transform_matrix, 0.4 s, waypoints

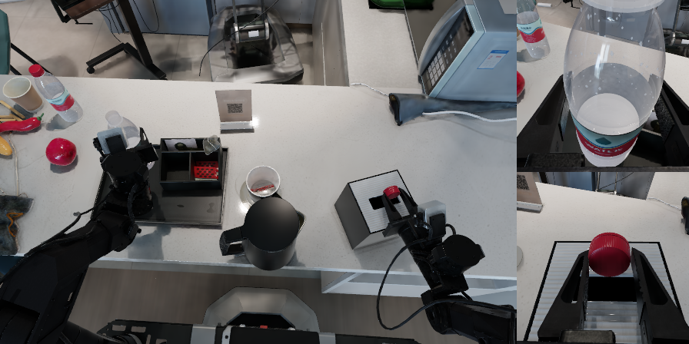R 346 -261 194, 93 32 -16, 33 -94 0, 32. L 434 329 240, 90 40 -20, 40 -92 -2, 60. Camera 67 18 855, 44 2 -90, 6 -100 0
right matrix: 0.148 0.328 0.933 0.346 0.050 -0.945 0.324 -0.261 0.988 -0.001 -0.157 0.194; gripper: 0.032
left matrix: 0.189 0.400 0.897 0.434 0.062 -0.916 0.396 0.329 0.980 -0.019 -0.198 0.240; gripper: 0.060

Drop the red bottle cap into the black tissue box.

right matrix: 0.147 0.329 0.933 0.346 0.052 -0.944 0.325 -0.261 0.988 0.001 -0.156 0.194; gripper: 0.000
left matrix: 0.195 0.424 0.885 0.436 0.084 -0.906 0.415 0.383 0.977 -0.006 -0.213 0.177; gripper: 0.019
